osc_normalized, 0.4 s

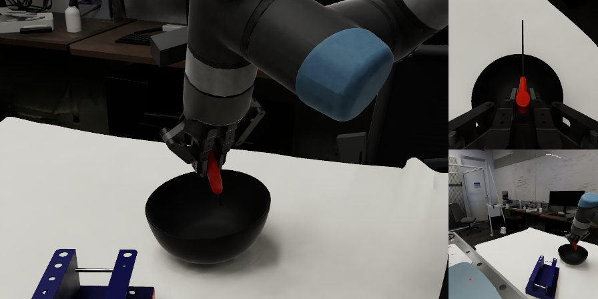R 558 -69 134, 28 -38 -88, -59 -79 15, 14. Camera 274 505 436, 38 -83 -41, -91 -42 0

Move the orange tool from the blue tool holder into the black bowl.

[-0.009, -0.006, -0.094, -0.114, -0.138, 0.000, 0.99]
